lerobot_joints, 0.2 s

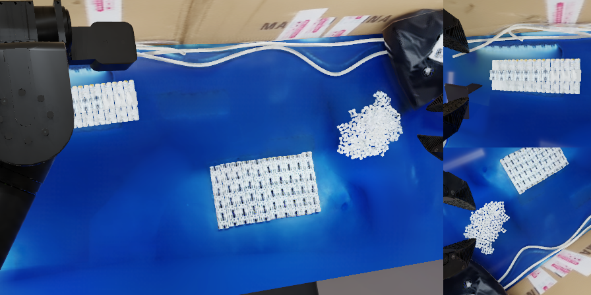R joints 28 -57 3 -134 -4 56 42, 266 -285 141, 18 29 -94, 86 -51 0, 44. L joints -9 32 -28 -103 -72 32 -96, 370 301 111, -1 17 -98, -100 -3 0, 64. Camera 184 179 851, 11 -20 -97, -14 -97 19
{"right_j1.pos": 28.2, "right_j2.pos": -56.5, "right_j3.pos": 2.9, "right_j4.pos": -134.2, "right_j5.pos": -4.1, "right_j6.pos": 56.0, "right_j7.pos": 41.6, "right_grip.pos": 46, "left_j1.pos": -8.9, "left_j2.pos": 32.4, "left_j3.pos": -28.2, "left_j4.pos": -102.5, "left_j5.pos": -72.0, "left_j6.pos": 31.9, "left_j7.pos": -96.2, "left_grip.pos": 67}

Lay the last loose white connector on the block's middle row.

{"done": true}
